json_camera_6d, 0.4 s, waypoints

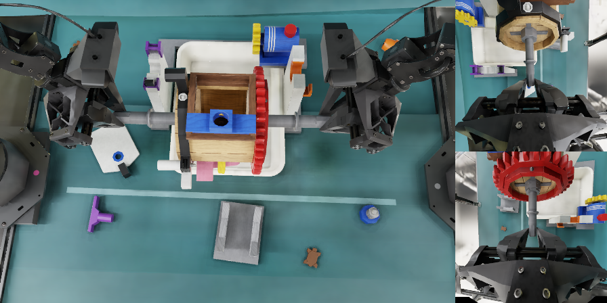R 154 -49 622, -48 35 80, 2 -91 41, 17. L -170 -55 629, 51 35 79, -4 92 -38, 17. Camera 785, -1 -30 -95
{"right": {"position": [0.154, -0.049, 0.622], "rotation": [-0.875, -0.217, -0.433, 0.021, -0.910, 0.415], "gripper": 0.017}, "left": {"position": [-0.170, -0.055, 0.629], "rotation": [0.859, -0.165, -0.485, -0.040, 0.922, -0.384], "gripper": 0.017}}

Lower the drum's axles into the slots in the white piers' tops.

{"right": {"position": [0.155, -0.157, 0.655], "rotation": [-0.869, -0.237, -0.434, 0.027, -0.899, 0.436], "gripper": 0.003}, "left": {"position": [-0.166, -0.163, 0.662], "rotation": [0.861, -0.173, -0.478, -0.040, 0.914, -0.404], "gripper": 0.003}}
